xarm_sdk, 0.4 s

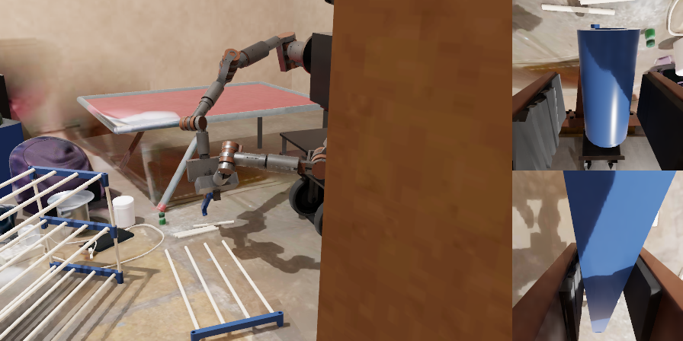R 516 -50 212, -2 19 -98, 100 -3 -2, 21. L 518 15 254, -2 -81 -59, 100 -1 -2, 40. Camera 942 1677 958, -32 -88 -34, -94 34 0
right.set_servo_cartesian([515.6, -49.8, 212.3, -178.6, -11.0, 87.9])
right.set_gripper_position(244)
left.set_servo_cartesian([518.2, 14.6, 254.1, -177.7, 54.1, 91.3])
left.set_gripper_position(474)

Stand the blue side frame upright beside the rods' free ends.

right.set_servo_cartesian([514.9, -55.8, 207.1, -179.1, -10.5, 89.1])
right.set_gripper_position(0)
left.set_servo_cartesian([518.2, 45.7, 277.8, -177.0, 54.0, 92.2])
left.set_gripper_position(473)
